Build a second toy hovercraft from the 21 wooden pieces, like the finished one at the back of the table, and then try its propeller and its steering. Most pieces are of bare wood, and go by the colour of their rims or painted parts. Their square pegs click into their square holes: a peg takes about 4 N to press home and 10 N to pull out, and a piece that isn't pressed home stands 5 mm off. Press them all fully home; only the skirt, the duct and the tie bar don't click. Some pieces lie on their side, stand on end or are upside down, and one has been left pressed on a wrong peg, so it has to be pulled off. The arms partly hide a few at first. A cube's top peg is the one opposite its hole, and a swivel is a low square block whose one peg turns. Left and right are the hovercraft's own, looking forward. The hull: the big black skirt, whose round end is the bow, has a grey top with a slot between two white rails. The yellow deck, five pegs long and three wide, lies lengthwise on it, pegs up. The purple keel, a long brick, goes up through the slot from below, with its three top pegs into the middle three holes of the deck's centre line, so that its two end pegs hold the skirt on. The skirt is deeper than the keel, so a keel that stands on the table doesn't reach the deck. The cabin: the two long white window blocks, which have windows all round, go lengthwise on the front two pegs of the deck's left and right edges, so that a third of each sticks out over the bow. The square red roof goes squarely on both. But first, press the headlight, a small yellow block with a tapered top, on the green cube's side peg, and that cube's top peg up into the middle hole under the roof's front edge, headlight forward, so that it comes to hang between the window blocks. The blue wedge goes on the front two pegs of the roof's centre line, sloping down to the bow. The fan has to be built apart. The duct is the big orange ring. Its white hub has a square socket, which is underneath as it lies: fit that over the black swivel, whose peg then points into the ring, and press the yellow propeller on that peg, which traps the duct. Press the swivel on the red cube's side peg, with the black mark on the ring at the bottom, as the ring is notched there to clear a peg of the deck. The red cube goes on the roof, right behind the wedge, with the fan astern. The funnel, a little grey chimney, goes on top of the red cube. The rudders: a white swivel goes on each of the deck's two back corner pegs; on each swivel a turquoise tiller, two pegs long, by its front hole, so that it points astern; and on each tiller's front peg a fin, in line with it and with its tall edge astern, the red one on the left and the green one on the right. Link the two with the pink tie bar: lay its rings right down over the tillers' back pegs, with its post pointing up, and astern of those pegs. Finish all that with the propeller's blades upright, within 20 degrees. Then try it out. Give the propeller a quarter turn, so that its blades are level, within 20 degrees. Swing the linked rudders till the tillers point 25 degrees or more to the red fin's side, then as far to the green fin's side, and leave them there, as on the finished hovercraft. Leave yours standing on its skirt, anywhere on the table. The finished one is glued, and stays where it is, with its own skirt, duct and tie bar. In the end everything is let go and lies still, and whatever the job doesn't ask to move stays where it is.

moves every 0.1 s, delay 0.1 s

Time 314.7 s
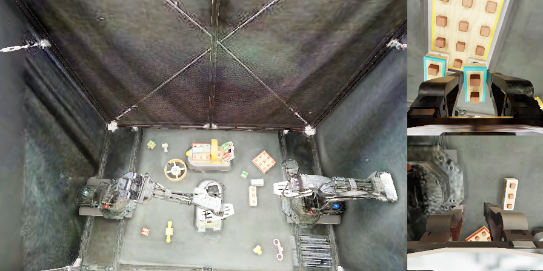C564 R591759301499600499400499503027 L513782278501600491401500483031

L503494495500502497490
L503493495500502497490
L502492495
L502493497
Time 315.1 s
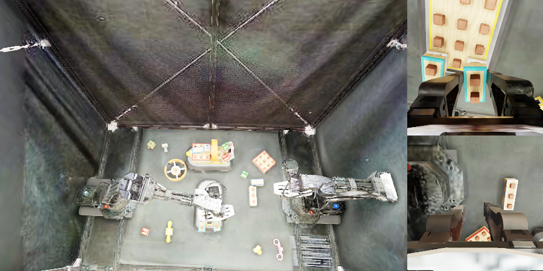C564 R591759301499600499400499503027 L513782277502600491401500484031

L502493497
L502492497
L502492498
L502493498
L502493499
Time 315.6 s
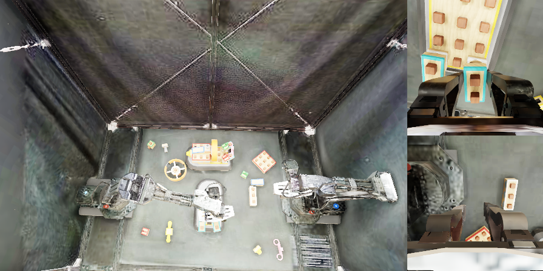C564 R591759301499600499400499503027 L513783277502600491401501485031

L501494500
L501493500
L501495499
L501496500
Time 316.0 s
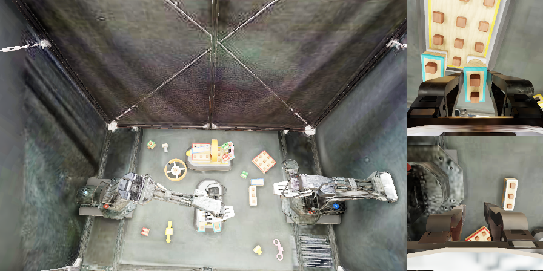C564 R591759301499600499400499503027 L513781277503600491401502485031

L501498500
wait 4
L500500499
L500501498
hold
L500502499
